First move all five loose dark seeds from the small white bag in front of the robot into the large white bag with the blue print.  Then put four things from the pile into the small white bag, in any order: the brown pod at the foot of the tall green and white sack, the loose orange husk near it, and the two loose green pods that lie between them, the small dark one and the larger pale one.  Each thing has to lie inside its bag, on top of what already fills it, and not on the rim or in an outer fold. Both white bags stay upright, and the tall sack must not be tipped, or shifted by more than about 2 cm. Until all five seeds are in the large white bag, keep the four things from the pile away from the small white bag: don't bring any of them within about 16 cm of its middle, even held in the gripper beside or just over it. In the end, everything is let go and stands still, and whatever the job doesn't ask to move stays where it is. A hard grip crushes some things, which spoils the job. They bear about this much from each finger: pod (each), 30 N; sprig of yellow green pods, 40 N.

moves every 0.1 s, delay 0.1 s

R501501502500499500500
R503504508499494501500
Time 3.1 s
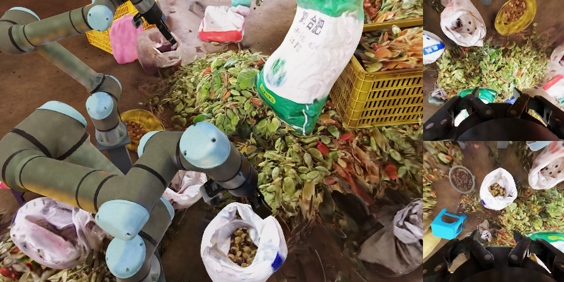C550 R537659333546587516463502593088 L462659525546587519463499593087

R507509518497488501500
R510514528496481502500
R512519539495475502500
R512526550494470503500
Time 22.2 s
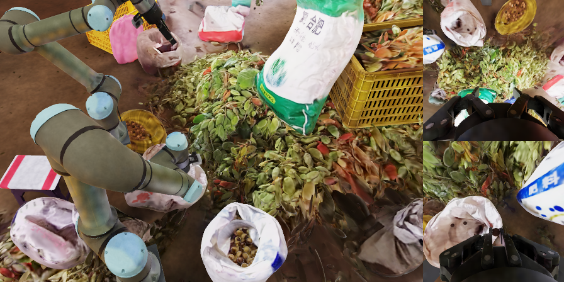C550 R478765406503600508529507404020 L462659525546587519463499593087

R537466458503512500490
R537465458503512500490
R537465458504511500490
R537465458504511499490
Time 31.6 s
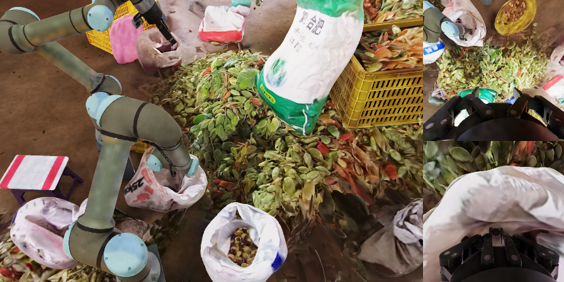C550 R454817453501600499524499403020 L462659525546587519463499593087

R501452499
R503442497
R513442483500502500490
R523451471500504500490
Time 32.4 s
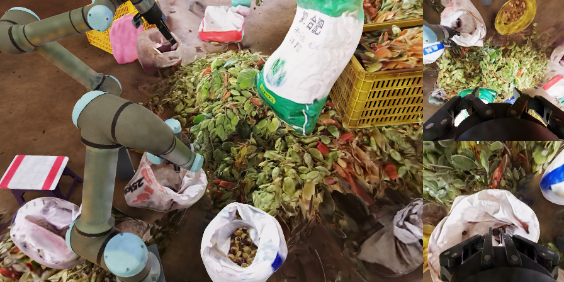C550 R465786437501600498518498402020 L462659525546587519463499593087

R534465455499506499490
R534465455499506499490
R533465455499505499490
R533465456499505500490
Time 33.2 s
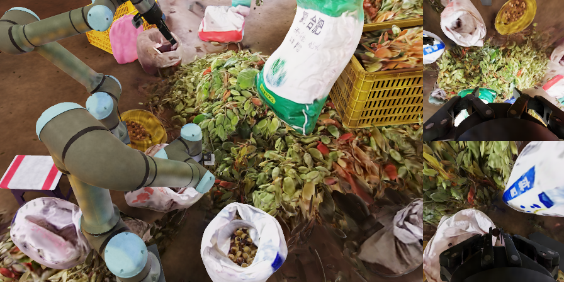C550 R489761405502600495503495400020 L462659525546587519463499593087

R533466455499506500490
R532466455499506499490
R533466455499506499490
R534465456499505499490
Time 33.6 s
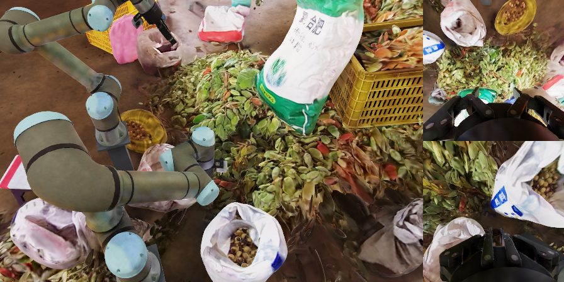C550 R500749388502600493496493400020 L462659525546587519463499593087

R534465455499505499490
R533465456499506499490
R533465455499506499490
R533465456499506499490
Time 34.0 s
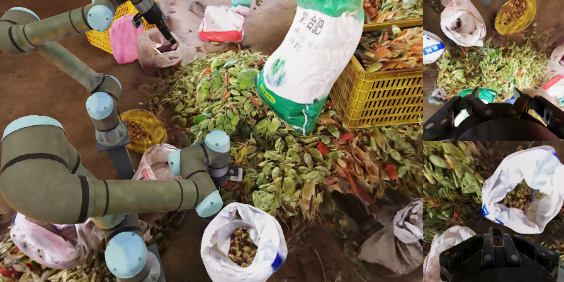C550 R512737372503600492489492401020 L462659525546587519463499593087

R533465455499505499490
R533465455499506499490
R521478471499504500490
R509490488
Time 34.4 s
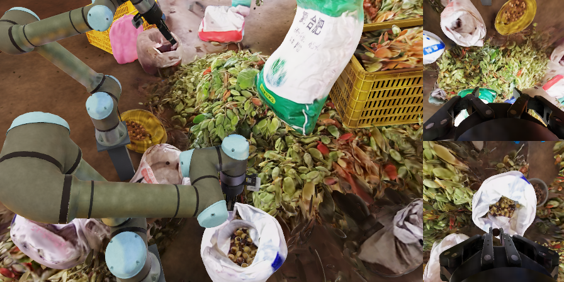C550 R524725356503599490482491402020 L462659525546587519463499593087

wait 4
R503504499
R510515495
R519532490
R525548483
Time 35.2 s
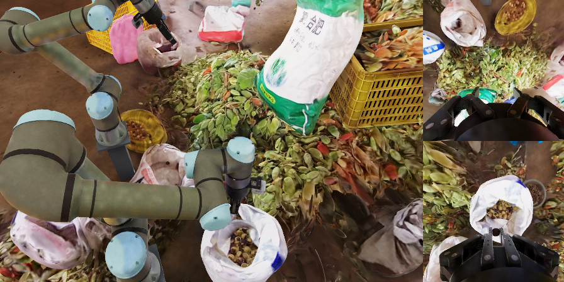C550 R527726354503599490481491402020 L462659525546587519463499593087

R527560478
R525567473
R520569471
R513567470
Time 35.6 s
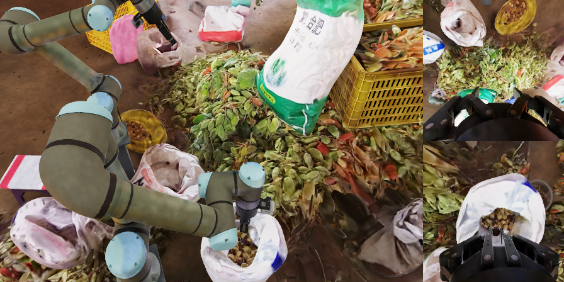C550 R537748346503599490481490402020 L462659525546587519463499593087

R507561472
R501552475
R498539481
R497525488
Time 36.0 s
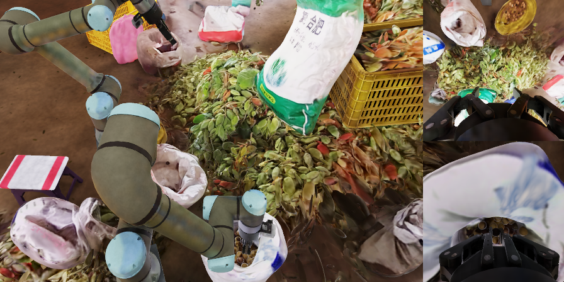C550 R539769336503599490481490402020 L462659525546587519463499593087

R498511495
R499503499
hold
hold
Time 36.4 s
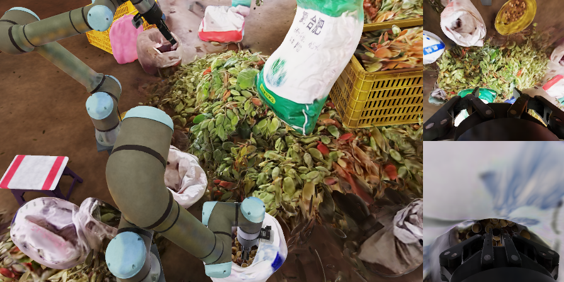C550 R539773334503599490481490402020 L462659525546587519463499593087

hold
R500500500500500500514
R500500499500500500514
R500499499500500500514
R500498500500500500506
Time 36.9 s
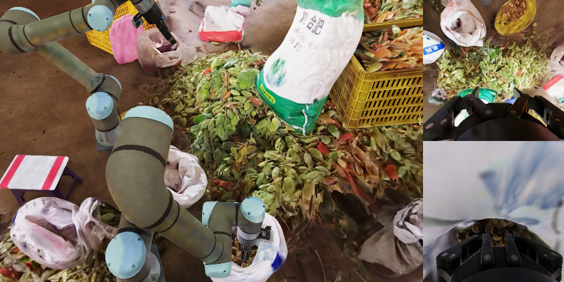C550 R539773334503599490481490402031 L462659525546587519463499593087

R498474504
R498450507
R492435516500500499511
R487440522500500499511
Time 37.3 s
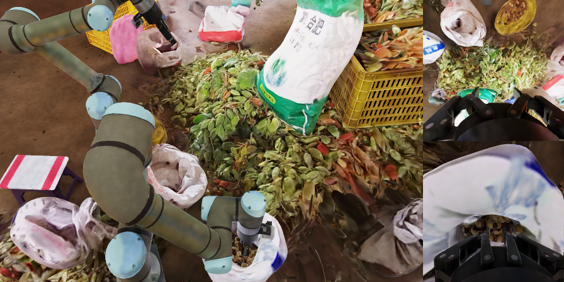C550 R538762336503599490481490402034 L462659525546587519463499593087

R480444529500500499511
R479445531
R477446533
R477447533
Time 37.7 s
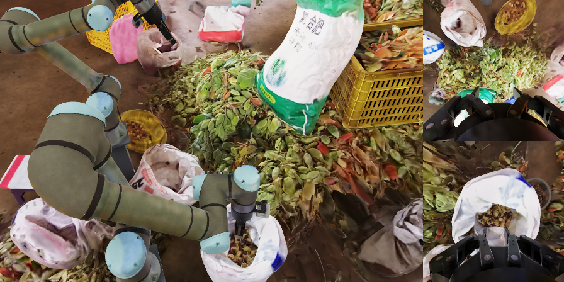C550 R531741346503599490481491402045 L462659525546587519463499593087

R486466521
R494485509
hold
hold
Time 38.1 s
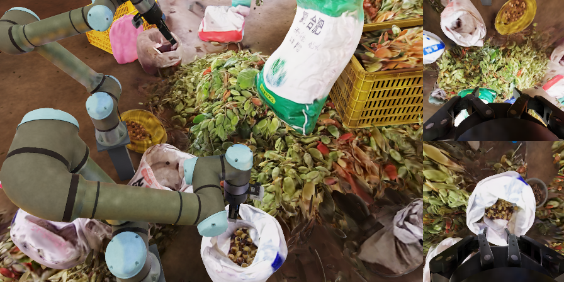C550 R526731353503599490481491402045 L462659525546587519463499593087

R502501503500498500500
R507505515501494499500
R513512534501487498500
R516520555503481497500
R515528575503475496500
R509536592504470495500
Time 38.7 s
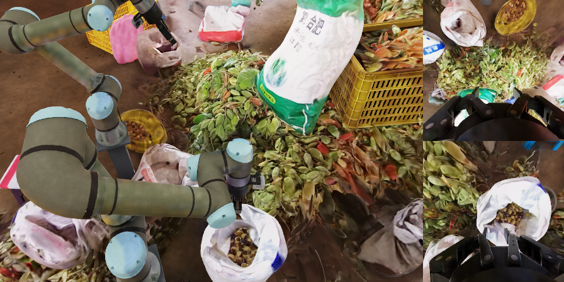C550 R530736366507599493498493400045 L462659525546587519463499593087

R498545608505466494500
R482553619506463495500
R462560626506461495500
R441566626506459494500
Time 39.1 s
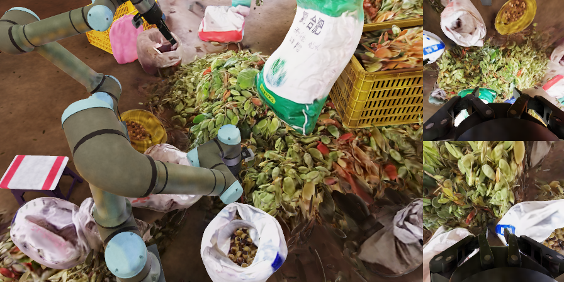C550 R528752405515599504539498408045 L462659525546587519463499593087

R455544579504474496500
R442547574505474497500
R425553576506471497500
R431548566505474497500
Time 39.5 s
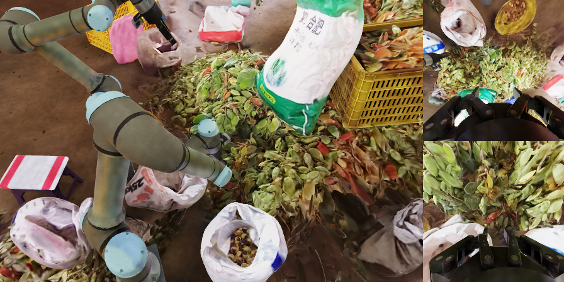C550 R509771438516597517571500430045 L462659525546587519463499593087

R426546553504476497500
R415550548505474497500
R383566555507466497500
R393558536506471498500
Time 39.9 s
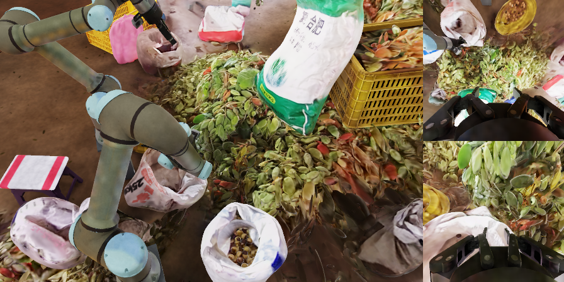C550 R478790461512595529591501459045 L462659525546587519463499593087

R408548522505476498500
R430537511504482498500
R456523504502489499500
R480510501501495500500
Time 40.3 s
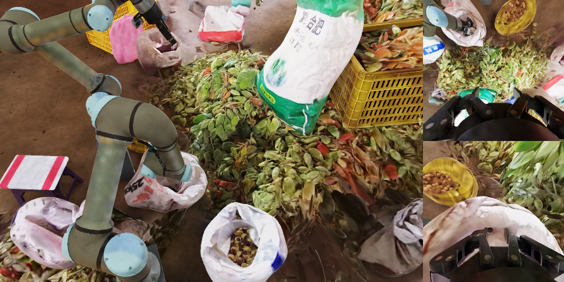C550 R447807469505593537599500487045 L462659525546587519463499593087

R495502501
hold
hold
hold
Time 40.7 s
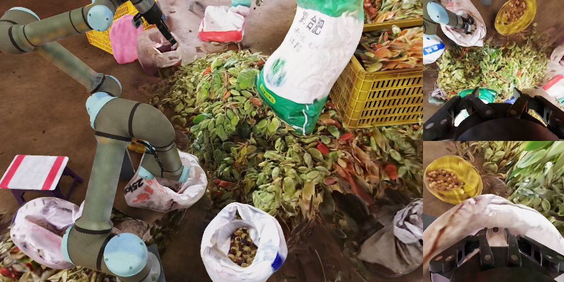C550 R444808469504592538599500490045 L462659525546587519463499593087

R500502500500500500490
R500503500500500500490
R500503501500500500490
R500503501
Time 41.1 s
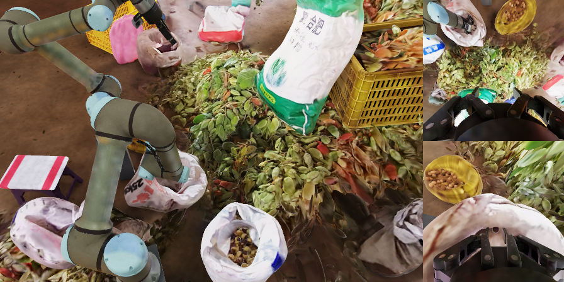C550 R444809469504593538599500490035 L462659525546587519463499593087

R500503501
R500503500
R500502501
R500502501
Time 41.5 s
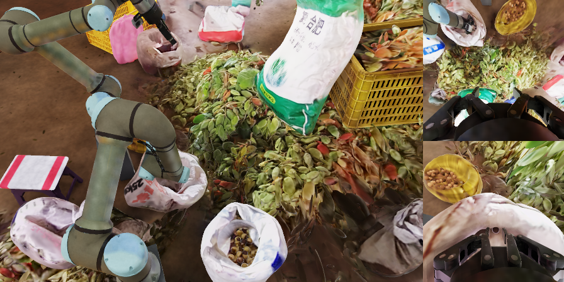C550 R444810469504593538599500490035 L462659525546587519463499593087

R501502501
R501502501
R501503501
R500503501
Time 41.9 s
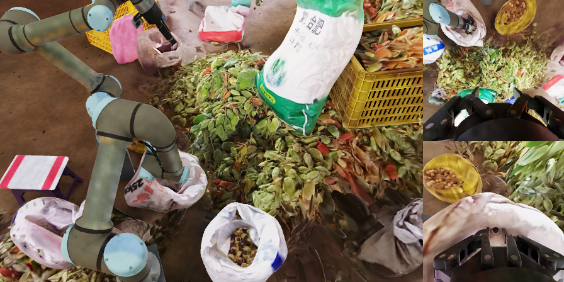C550 R444811469504593538599500490035 L462659525546587519463499593087

R500503500
R500502501
R500503501
R500502501
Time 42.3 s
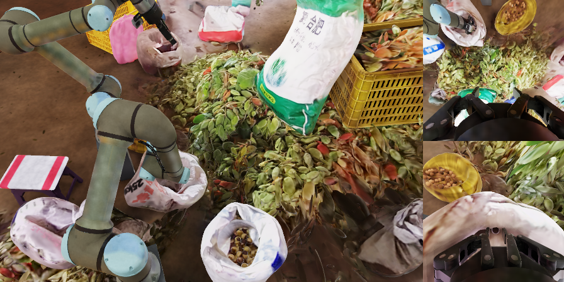C550 R444812470504593538599500490035 L462659525546587519463499593087

R500502500
R500502501
R500503501
R500503501
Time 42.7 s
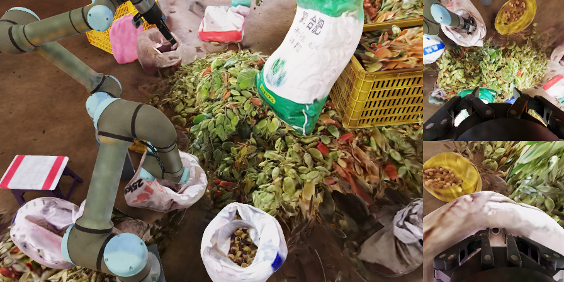C550 R444812470504593538599500490035 L462659525546587519463499593087

R500503501
R500502501
R500502501
R500502501
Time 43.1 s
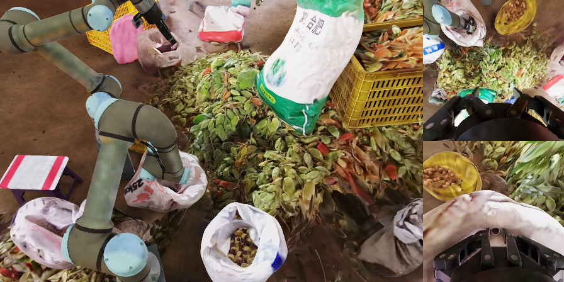C550 R444813470504593538599500490035 L462659525546587519463499593087

R500503502
R500503502
R500502501
R500502501
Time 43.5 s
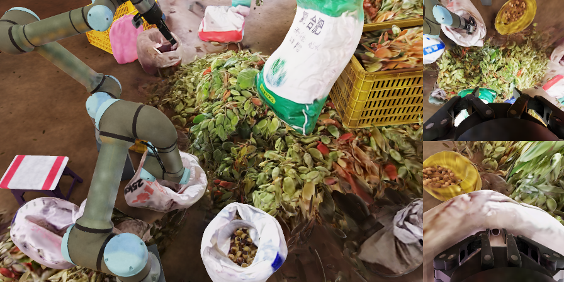C550 R444814470504593538599500490035 L462659525546587519463499593087

R500502501
R500503501
R500503501
R500502501
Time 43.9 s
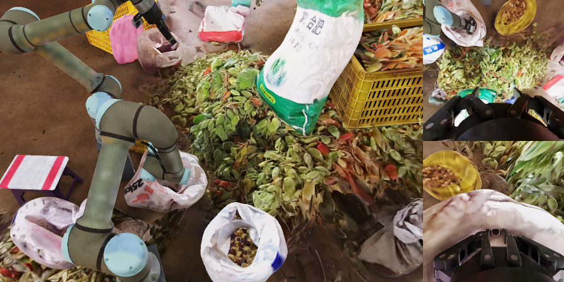C550 R444815471504593538599500490035 L462659525546587519463499593087

R500502502
R500502501
R500503502
R500503501
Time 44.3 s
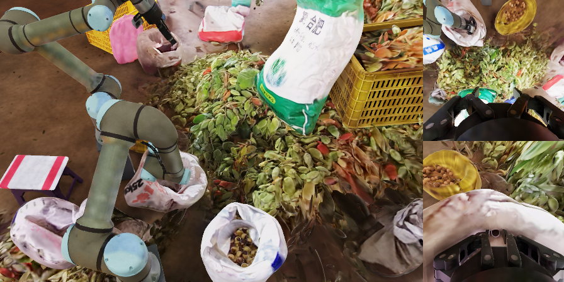C550 R445816471504593538599500490035 L462659525546587519463499593087

R500502501
hold
hold
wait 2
R499500500500500500475
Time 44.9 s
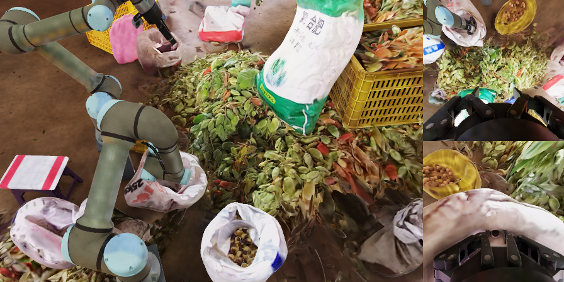C550 R445817471504593538599500490035 L462659525546587519463499593087

R500500500500500500475
R500500500500500500475
R500500500500500500491
R500500500500500500491
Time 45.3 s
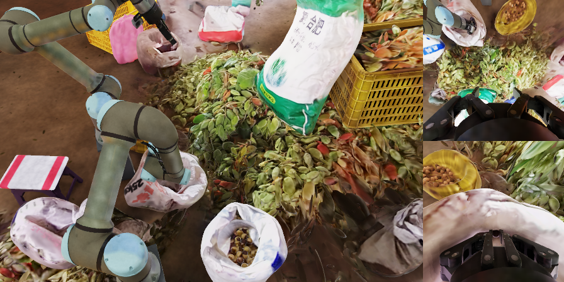C550 R445817471504593538599500490019 L462659525546587519463499593087

R500500500500500500491
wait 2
R499489496
R499477491
R503463482500502500490
R507458477499504500490
R518459466498509501490
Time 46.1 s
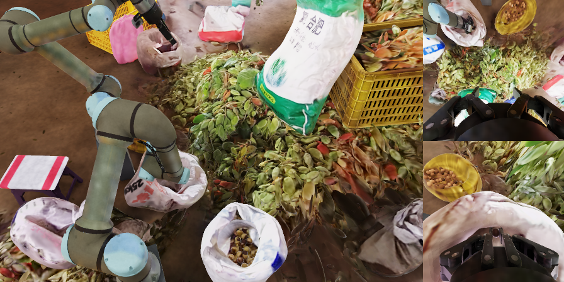C550 R445808467504593537599500489019 L462659525546587519463499593087

R526463461497512502490
R532466456497514503490
R531466457497513503490
R531466456497514503490
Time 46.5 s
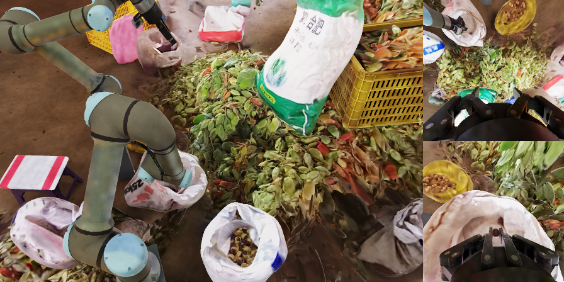C550 R453795453507594533597502474019 L462659525546587519463499593087

R531466456497514503490
R531466456497514503490
R531467456497513503490
R531467456497514503490
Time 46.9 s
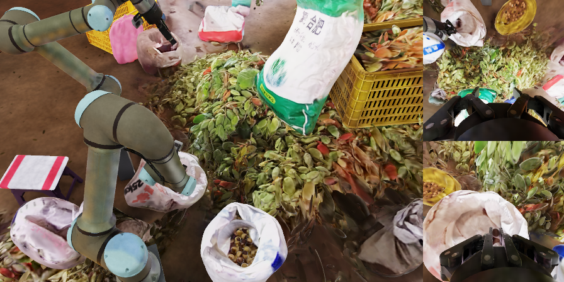C550 R465783437508596528591504458019 L462659525546587519463499593087

R531466456497514502490
R531466456497514502490
R531466455497514502490
R531467455497514503490
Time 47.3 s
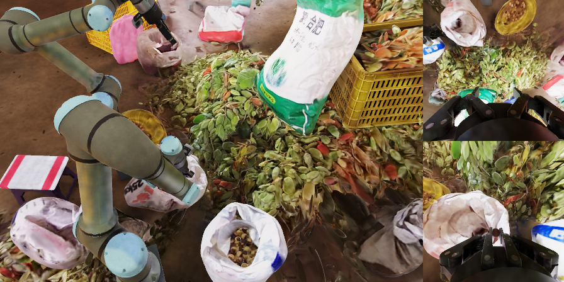C550 R477770418510597522580505441019 L462659525546587519463499593087

R531467455497514503490
R531467456497513503490
R531467456497514503490
R530467456497514503490
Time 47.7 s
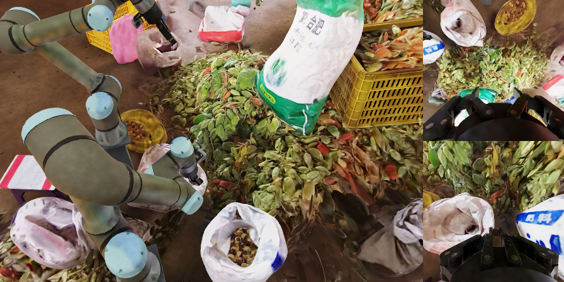C550 R487759404510598517570505429019 L462659525546587519463499593087

R530467455497514503490
R531466456497513502490
R531466456497513502490
R531466456497514502490
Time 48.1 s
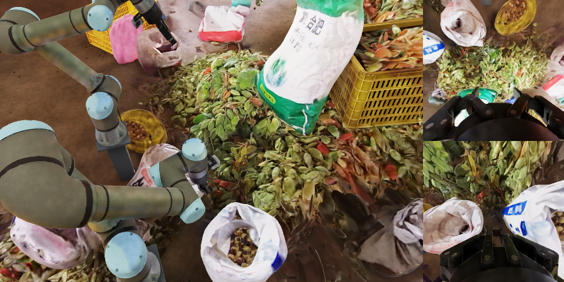C550 R498747388508599511557505418019 L462659525546587519463499593087

R531466455497514503490
R531466455497514503490
R531467455496513503490
R531467455496514502490
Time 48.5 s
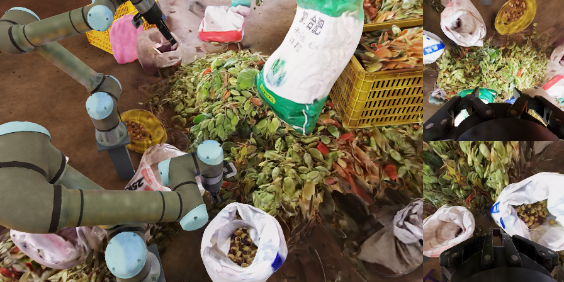C550 R509735372506600506541503409019 L462659525546587519463499593087

R531467455496514502490
R519478472498509501490
R508490488499503501490
hold
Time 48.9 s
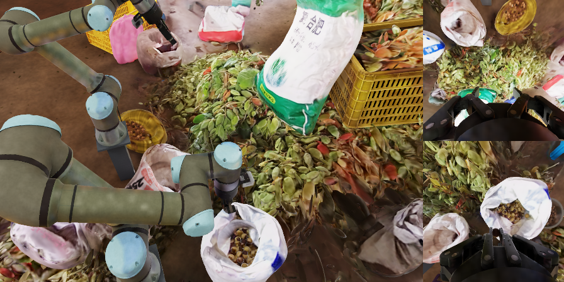C550 R518726358504600501528500404019 L462659525546587519463499593087

hold
hold
hold
R504506498500502500490
R513524491499508501490
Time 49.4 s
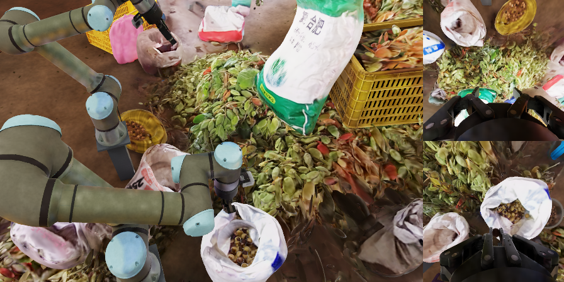C550 R518726358504600501528500404019 L462659525546587519463499593087

R524549480497515503490
R528571469496521505490
R524583462495525505490
R514586460494526505490
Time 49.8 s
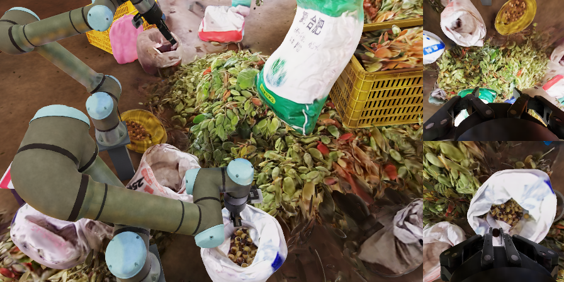C550 R526744351500600497510497400019 L462659525546587519463499593087

R504579462494524505490
R498563469495520504490
R495541479497513503490
R497519490499506501490
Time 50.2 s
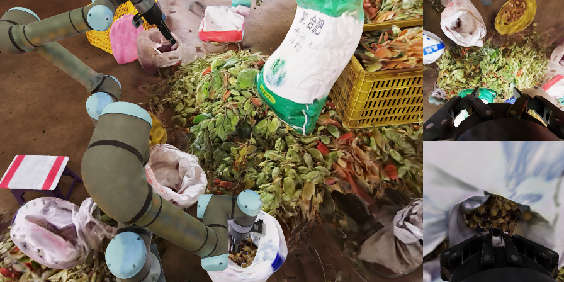C550 R528770339493599492482491402019 L462659525546587519463499593087

R498505497
hold
hold
hold
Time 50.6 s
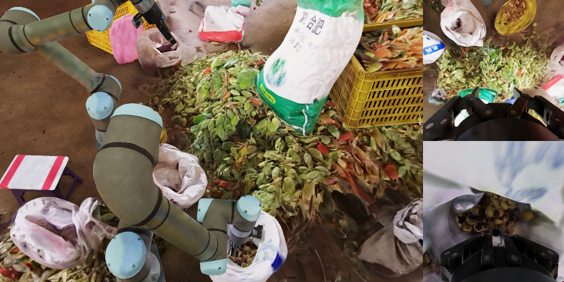C550 R528773337492599491479490403019 L462659525546587519463499593087

hold
R500500500500500500516
R500499500500500500516
R500498500500500500516
R500497500500500500507
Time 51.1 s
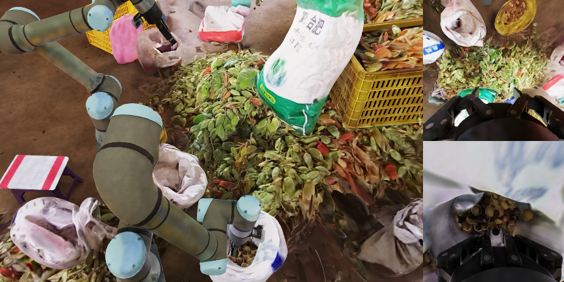C550 R527773337492599492479490403031 L462659525546587519463499593087

R502479502
R504460504
R500447510
R494449514
